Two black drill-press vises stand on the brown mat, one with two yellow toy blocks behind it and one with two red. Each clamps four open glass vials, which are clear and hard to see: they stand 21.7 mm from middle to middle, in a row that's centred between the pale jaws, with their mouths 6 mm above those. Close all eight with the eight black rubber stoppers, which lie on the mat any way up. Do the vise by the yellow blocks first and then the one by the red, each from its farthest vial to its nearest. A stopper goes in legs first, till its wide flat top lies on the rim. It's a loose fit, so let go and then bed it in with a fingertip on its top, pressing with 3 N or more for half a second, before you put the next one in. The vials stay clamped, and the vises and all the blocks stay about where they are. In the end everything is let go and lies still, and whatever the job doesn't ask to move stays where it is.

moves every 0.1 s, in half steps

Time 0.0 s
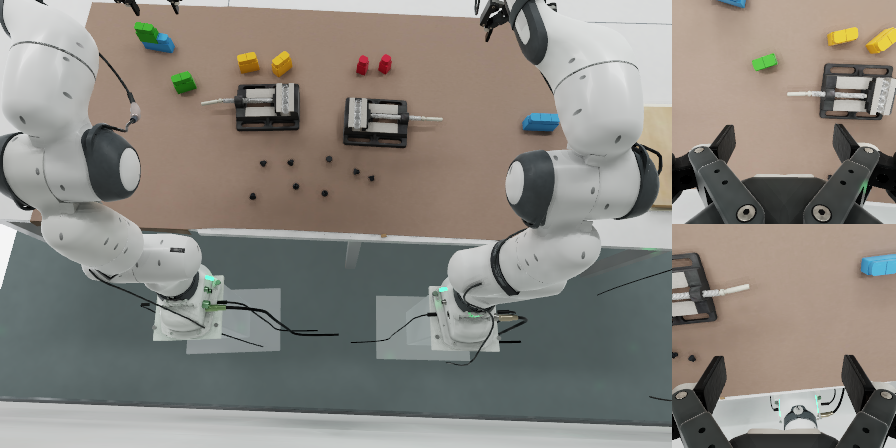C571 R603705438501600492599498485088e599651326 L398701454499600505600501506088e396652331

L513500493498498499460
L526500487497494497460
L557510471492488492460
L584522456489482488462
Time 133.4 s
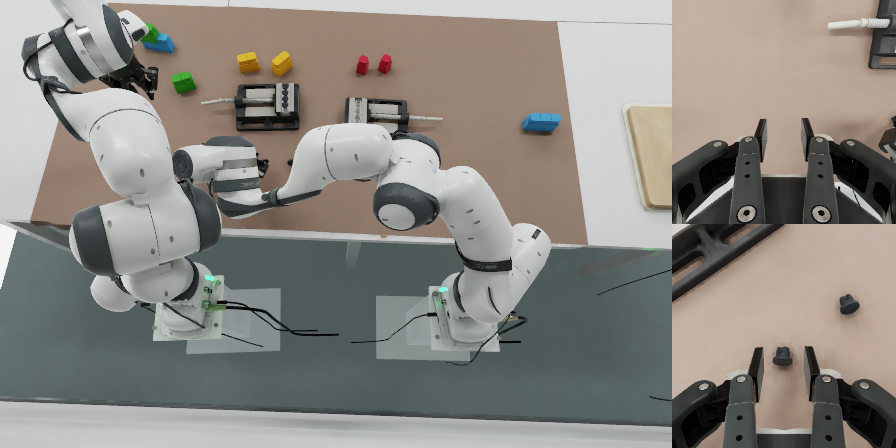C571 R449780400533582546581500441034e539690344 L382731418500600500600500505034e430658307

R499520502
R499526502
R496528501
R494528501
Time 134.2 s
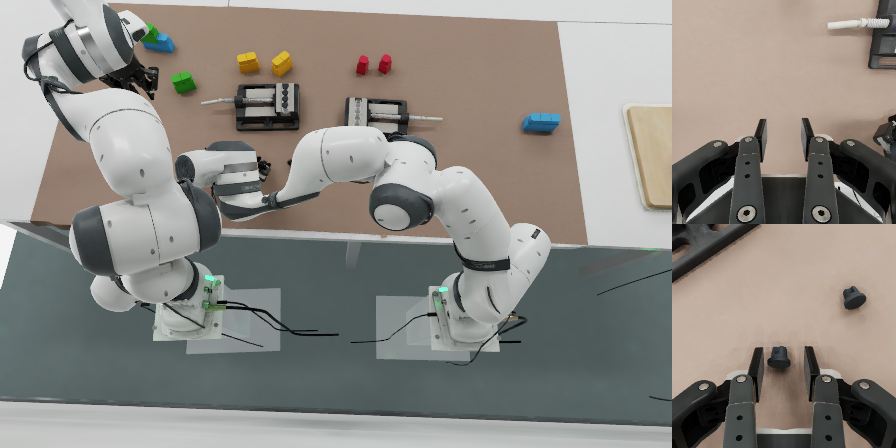C571 R450786400535582546580498441034e537693345 L382731418500600500600500504034e430658307

R493508504
R492508502
R492506502
R494504501
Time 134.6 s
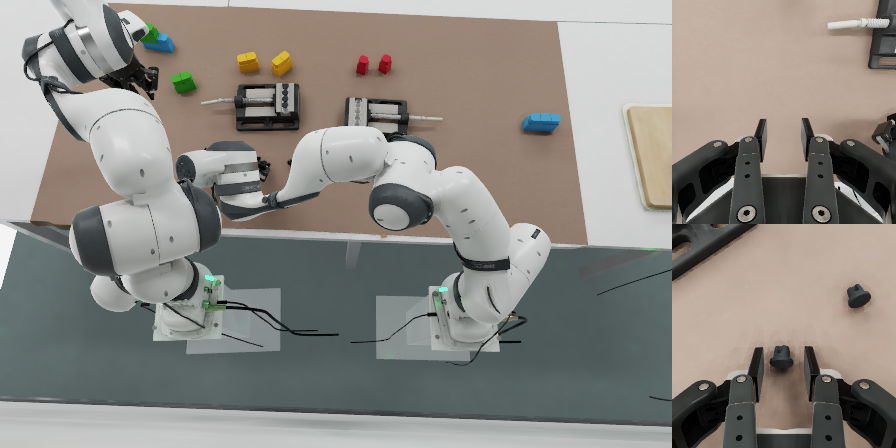C571 R450787400535582546581499441034e537693345 L382731418500600500600500504034e430658307

R496502501
R496502501
R496502501
R496502501
R496502501
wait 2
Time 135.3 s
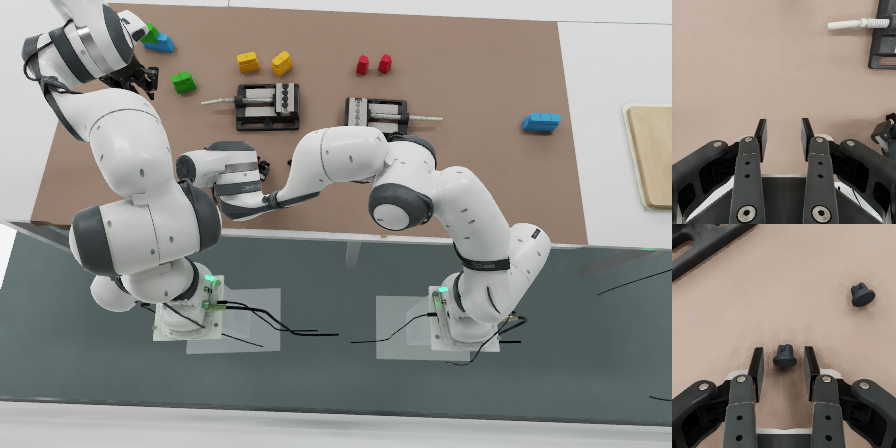C571 R449787400534582546581500441034e537693345 L382731418500600500600500505034e430658307

hold
hold
hold
R502500500500500500466
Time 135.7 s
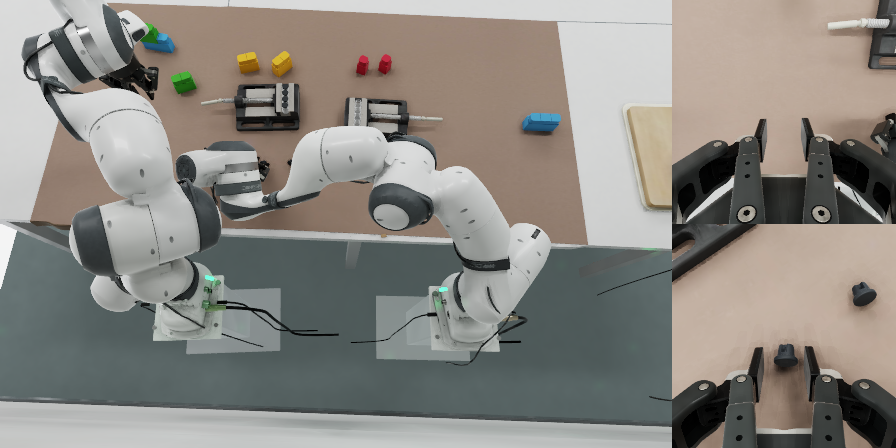C571 R449787400533582546581500441033e537693345 L382731418500600500600500505034e430658307

R502500500500500500466
R502500500500500500468
R502500500500500500483
R502500500500500500483
R502500500500500500483
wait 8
R502490500
R502480500
R512460505494500501490
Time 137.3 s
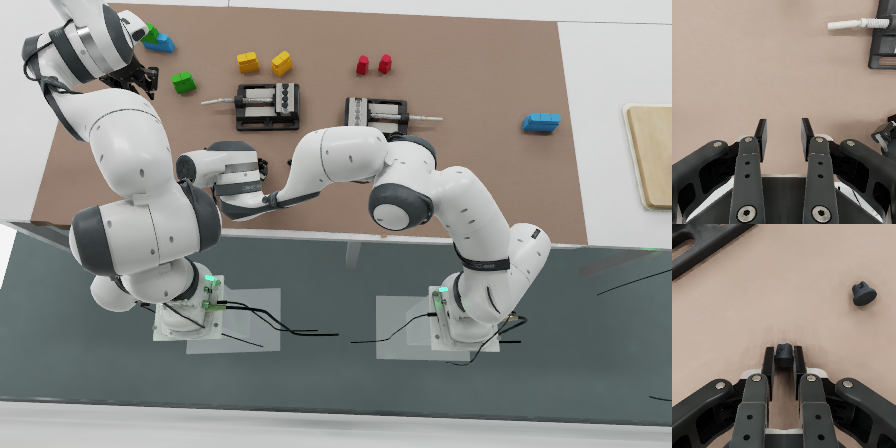C571 R449787400533582546581500441018e538692345 L382731418500600500600500505034e430658307

R521440511491500504490
R543414522482500511490
R563398528473498515490
R589398534460498520490
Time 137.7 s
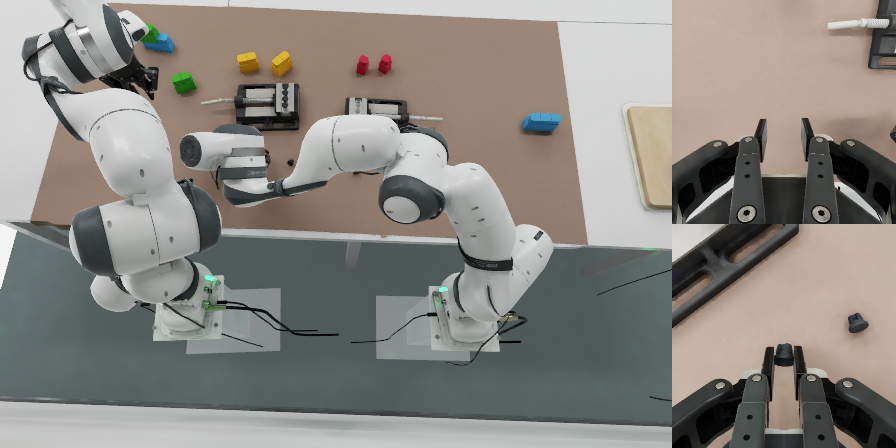C571 R452778406529586542580502440018e544686347 L382731418500600500600500505034e430658307

R609404539455496526490
R619422540451496529490
R621438538451496529490
R618458535451496529490
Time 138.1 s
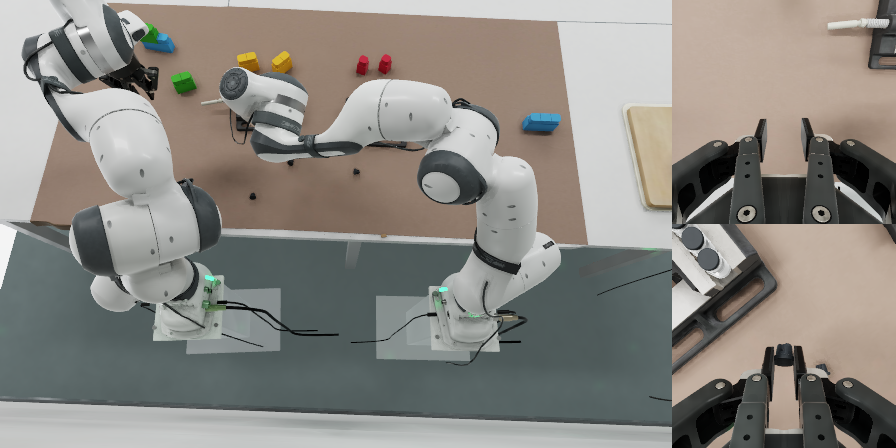C571 R469766417516596522580500440018e562673352 L382731418500600500600500505034e430658307

R609470531452494531490
R600480531452494532490
R595484534453494534490
R591486535453494534490
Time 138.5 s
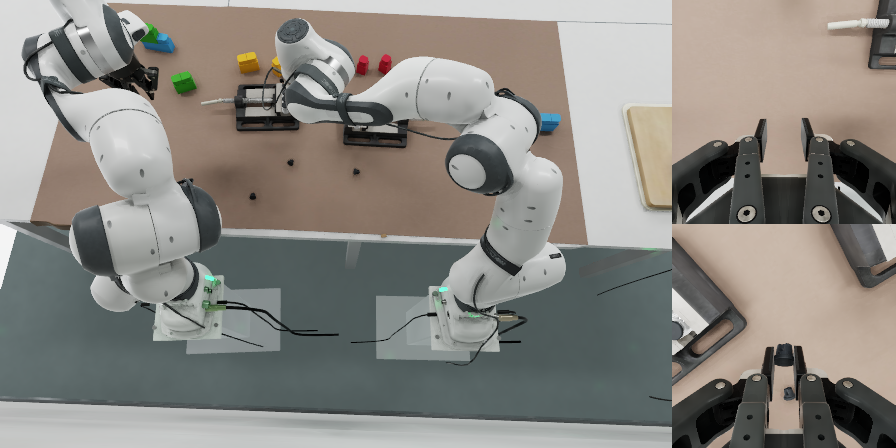C571 R486765426503600500581498441018e576668354 L382731418500600500600500505034e430658307

R588484538453494536490
R582482539453494536490
R580482538451494537490
R572482540450494539490
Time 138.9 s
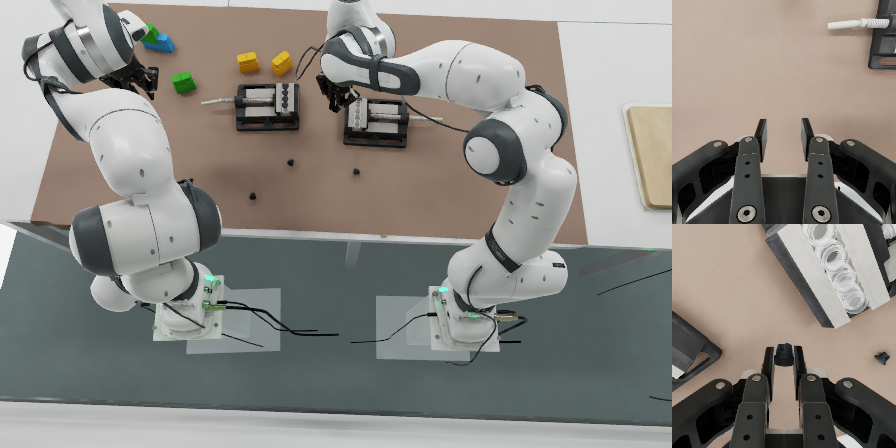C571 R505765434490597480581496441018e586669359 L382731418500600500600500505034e430658307

R563480546449494544490
R547484548453494543490
R537488549457496542490
R521496542464496538490
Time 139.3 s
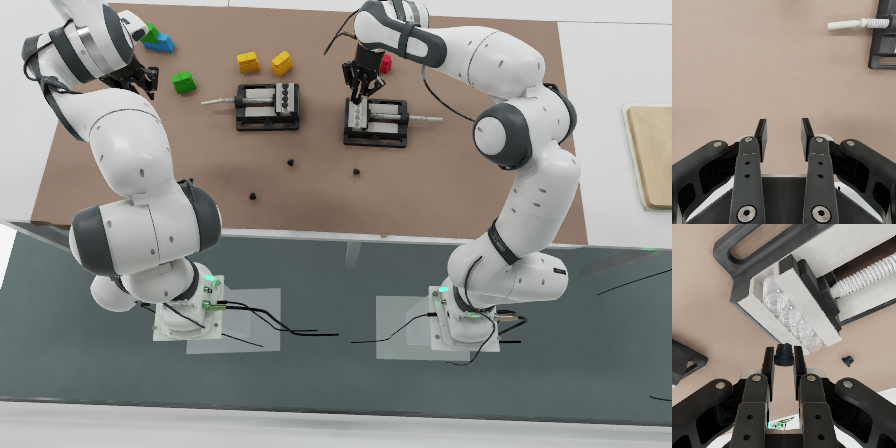C571 R519766441478590462581495442018e593676367 L382731418500600500600500505034e430658307

R509500535468496537490
R496502524475494531490
R488500517480494528490
R480492509487494522490
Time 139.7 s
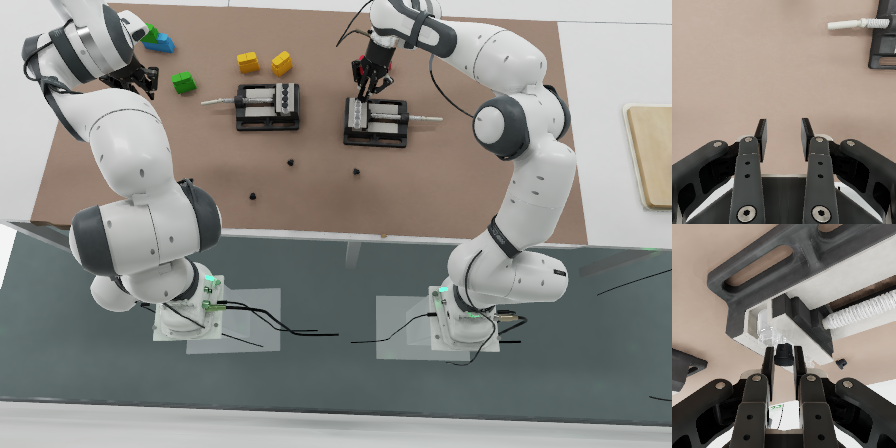C571 R523771445472584453581495442018e596684374 L382731418500600500600500505034e430658307

R476486504491496521490
R475480500492496518490
R475480498494496518490
R475482498494496516490
R475482500494496516490
R475482500494496516490
R475482500494496516490
R475482500494496516490
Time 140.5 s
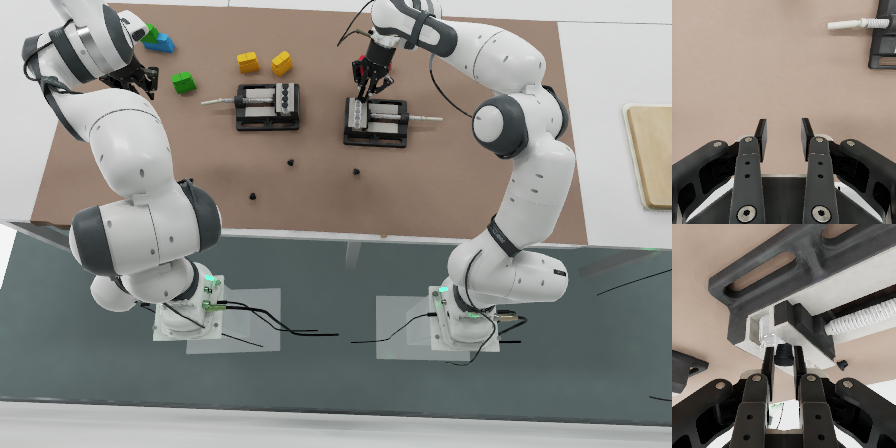C571 R523771445471583452582496442018e596686375 L382731418500600500600500505034e430658307

R475482500494496516490
R480484501495496514490
R486488501496498509490
R492492502500498506490
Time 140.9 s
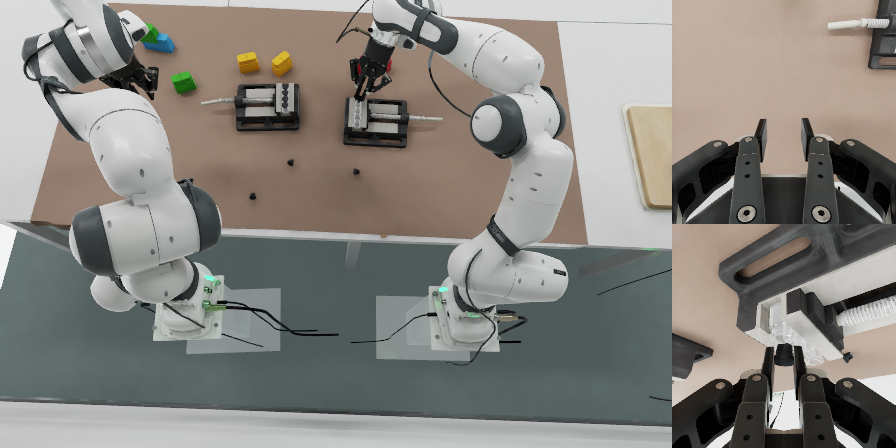C571 R520770445467580450582499443018e596687376 L382731418500600500600500505034e430658307

R496494501
R498498499
R498500499
R498504499
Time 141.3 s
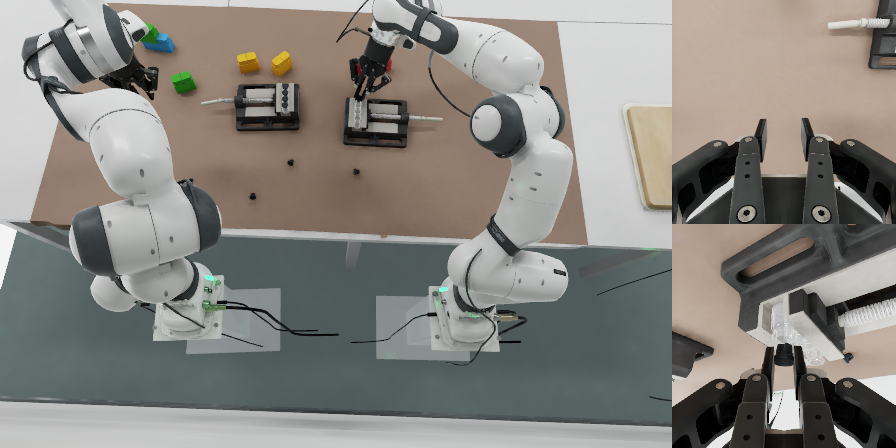C571 R520770445466580450583500444018e596687376 L382731418500600500600500505034e430658307

R498506499
R498506499
R498504499
hold
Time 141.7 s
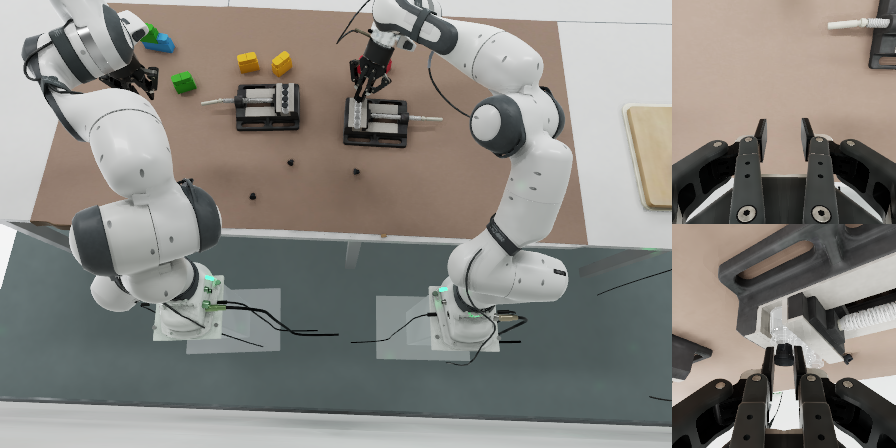C571 R520771445466580450583499444018e596688376 L382731418500600500600500504034e430658307

hold
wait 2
R496504501
R498508500
R498510500
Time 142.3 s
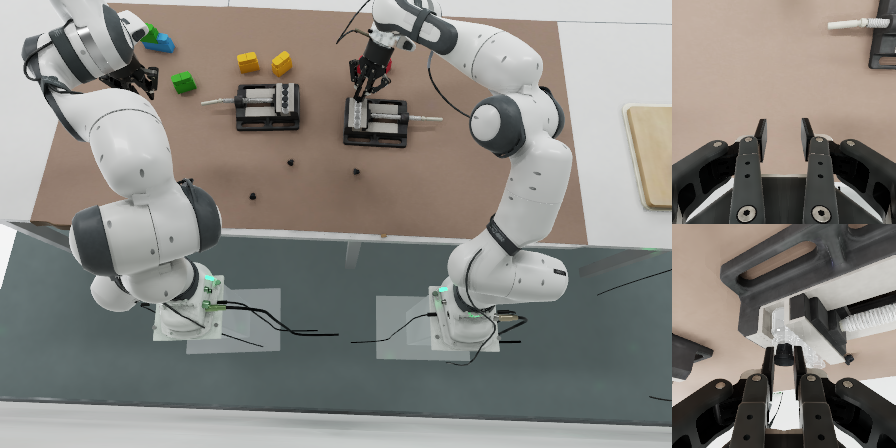C571 R520771445466580450583500444018e596688377 L382731418500600500600500504034e430658307

R500510500
R500510498
R500510498
R500508498
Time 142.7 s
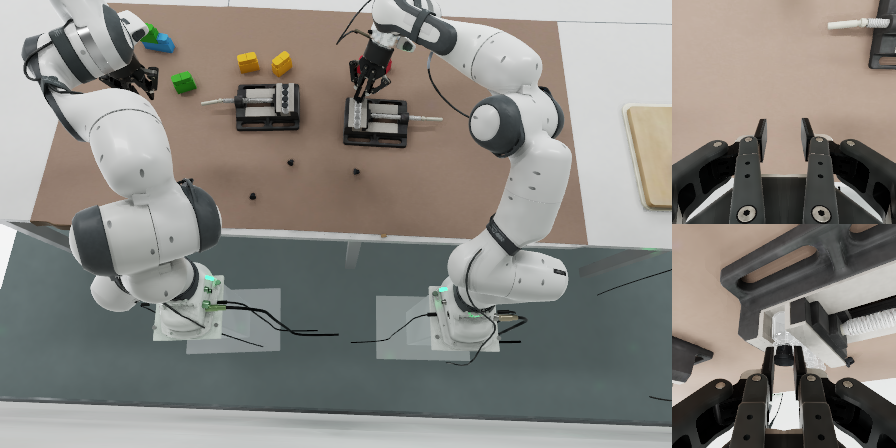C571 R520772445466580450583500444018e596688377 L382731418500600500600500504034e430658307

R500508498
R500508498
R500506498
R500506498
R500504498
R500504498
R500504498
R500504498
R500504498
R499504496
R499506494
R499508494
R500510494
R500510494
R499510494
R499510494
R499510494
R499510494
R499510494
R499510494
R499510494
R499496496
R500482500
R500476500
R498472500
R498472500
R500472500
R500474500
R500474500
R500474500
R500476500
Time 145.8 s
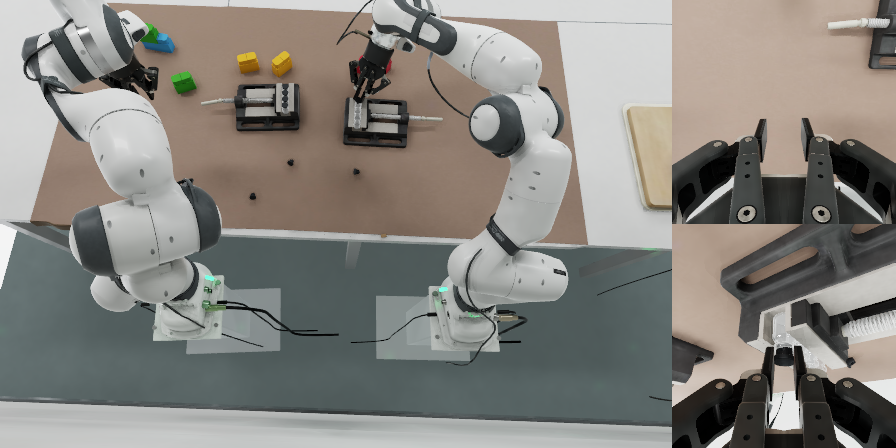C571 R520773445466579450583500444018e596688377 L382731418500600500600500504034e430658307

R500478500
R500482500
R500488500
R500492500
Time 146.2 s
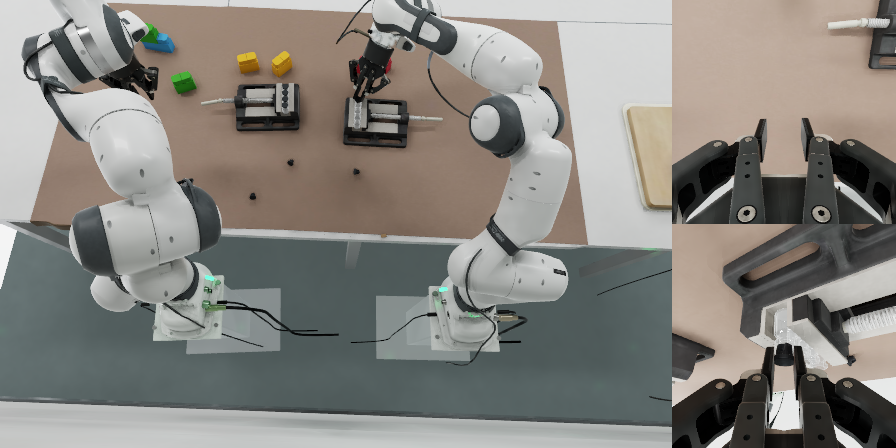C571 R519772445465579450583501444018e596688377 L382731418500600500600500504034e430658307

R502496500
R502498500
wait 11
R504500499
hold
hold
R503504497
R503506497
R503508497
R501510498
R501510496
R501510496
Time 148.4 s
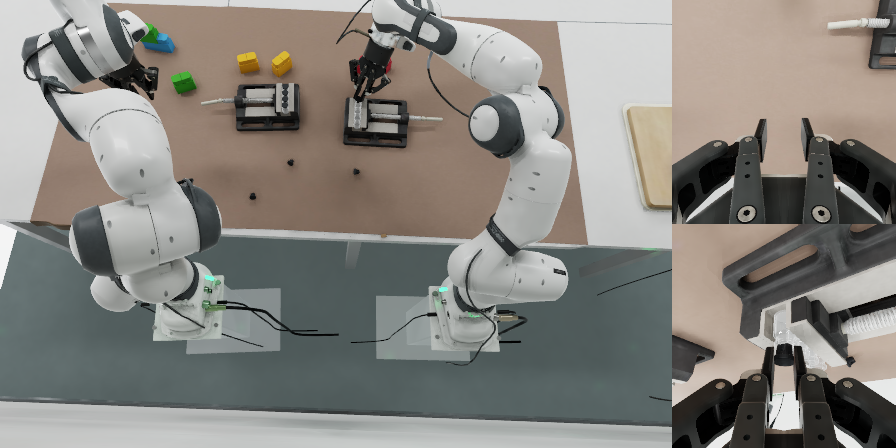C571 R520772446466580450583500444018e596688376 L382731418500600500600500504034e430658307

R499512496
R500512498
R500510498
R500510498
R500508498
R500508498
R500508498
R500508498
R500508498
R500506500
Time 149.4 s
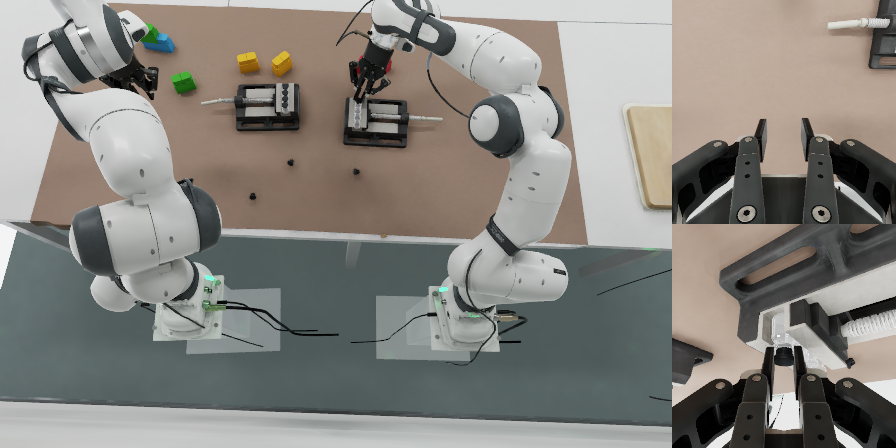C571 R520773445466580450583500444018e596688376 L382731418500600500600500504034e430658307

R500504500
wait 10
R500504500
R500506502
R500508502
R500510502
R500510502
R500510502
R500510502
R500510502
R500510502
R500510502
R500510502
R500510502
R500496502
R499482502
R499478502
R499472502
R499472502
R499474502
R500474502
R500474502
R500476502
R500478502
R500480500
R500484500
R500486500
R500488500
R500490500
R500492500
R500492500
R500490502
R500490502
R500490502
R500490502
R500490502
R500490502
R500490502
R500490502
R500490502
R500490500
R500492500
R500492500
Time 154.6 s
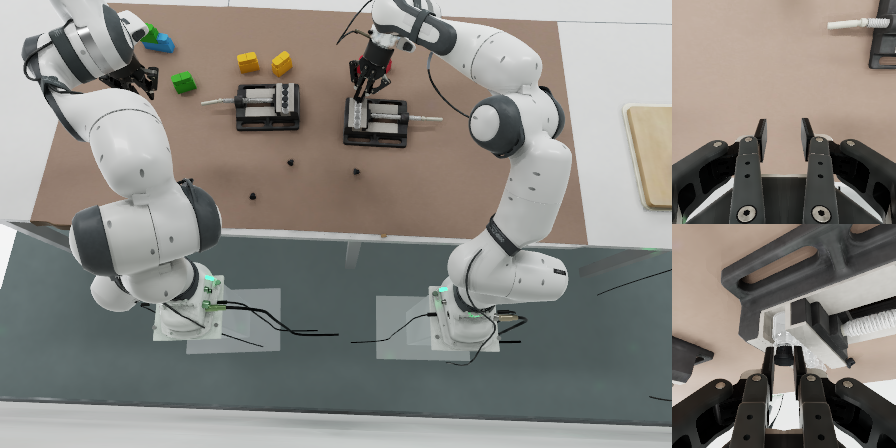C571 R520772445466580450583501444018e596688376 L382731418500600500600500504034e430658307

R498494500
R498494500
R498494500
R498494500
R498494500
R498496499
R497498497
R497504495
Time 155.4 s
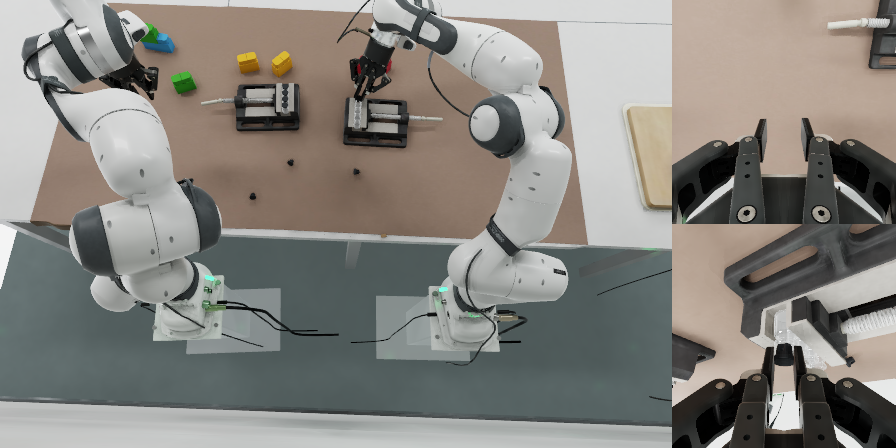C571 R520771446466580451583501444018e596688376 L382731418500600500600500504034e430658307

R499506494
R499510494
R499512494
R499512494
R499514494
R499514494
R499516494
R499516494
R499516494
R499516494
R499516494
R499514494
R497512497
R498510499
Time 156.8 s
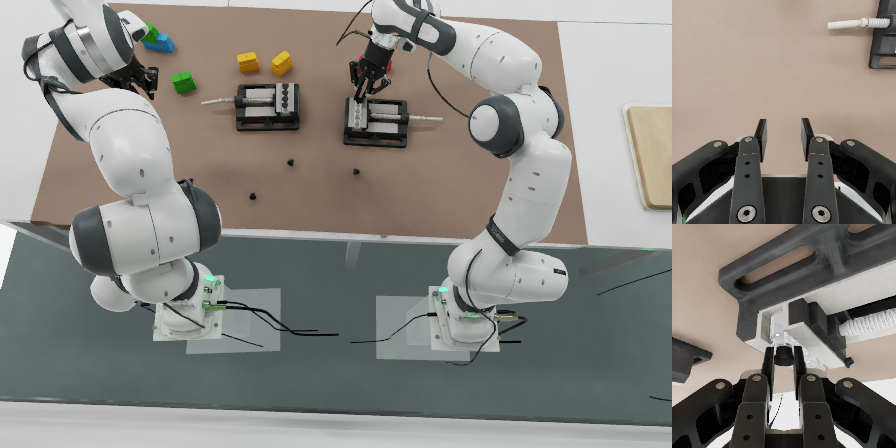C571 R520772445466580450583500444018e596688376 L382731418500600500600500504035e430658307

R498506500
R499506502
R497508503
R495508505
R495510505
R495512505
R495510505
R495510505
R495510505
R495510505
R497510505
R497510505
R497510505
R497510505
R497496503
R499482502
R499476502
R499472502
R499472502
R498474500
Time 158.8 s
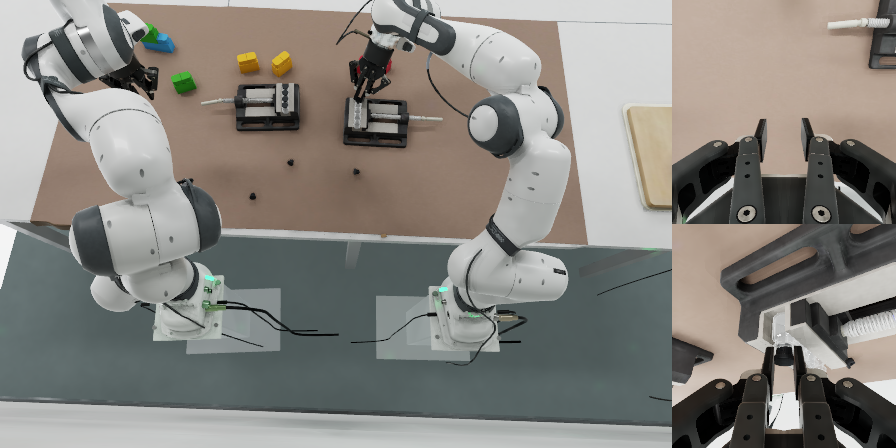C571 R520772445466580450583500444018e595688376 L382731418500600500600500504035e430658307

R500476500
R500476500
R500476500
R500478500
R500480500
R500484500
R500488500
R500490500
R500492500
R500494500
R500494500
R500494500
R500494500
R500494500
R500494500
R500494500
R500494500
R500494500
R500494500
R500494500
R500494500
hold
R503500497
R503502495
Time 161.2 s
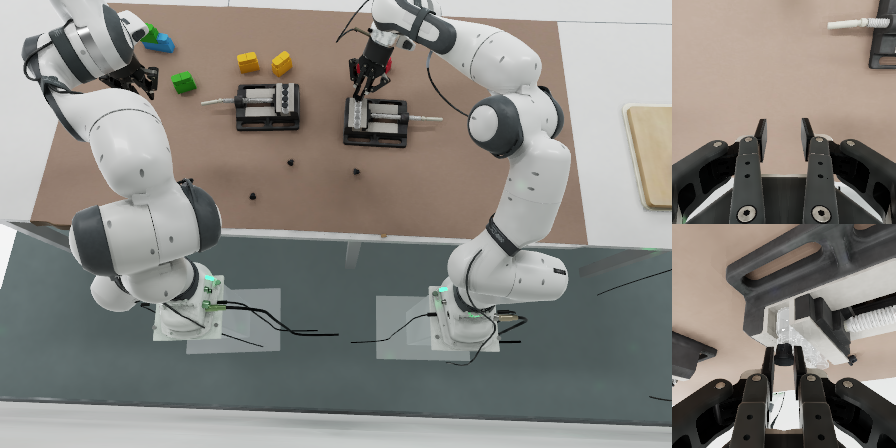C571 R519771446465580450583501444018e595688376 L382731418500600500600500504035e430658307

R503502495
R505504495
R503504495
R503504497
R503504497
R503504497
R503504497
R503504497
R503504497
R503504497
R503502497
hold
R504504499
R504506499
